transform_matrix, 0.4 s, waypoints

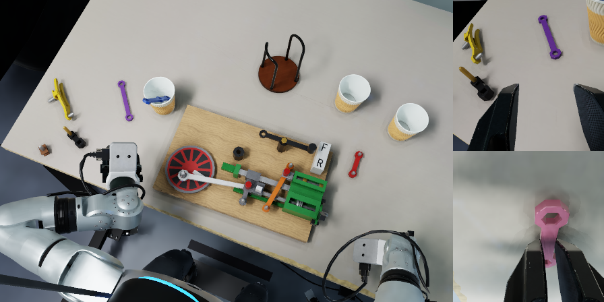R 285 -358 14, 9 -33 -94, 97 24 1, 9. L 230 277 108, 68 58 -45, 50 -81 -29, 39. Camera 61 -52 944, 30 14 -94, 43 -90 0
right matrix: -0.218 0.972 0.091 0.285 0.912 0.236 -0.334 -0.358 -0.346 0.010 -0.938 0.014; gripper: 0.009
left matrix: 0.539 0.500 0.677 0.230 0.027 -0.814 0.580 0.277 0.842 -0.294 -0.453 0.108; gripper: 0.039

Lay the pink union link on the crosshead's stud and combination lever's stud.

right matrix: -0.220 0.971 0.090 0.285 0.912 0.237 -0.334 -0.358 -0.346 0.009 -0.938 0.014; gripper: 0.000
left matrix: 0.274 0.879 0.391 0.215 0.367 -0.471 0.802 0.341 0.889 -0.077 -0.451 0.071; gripper: 0.041
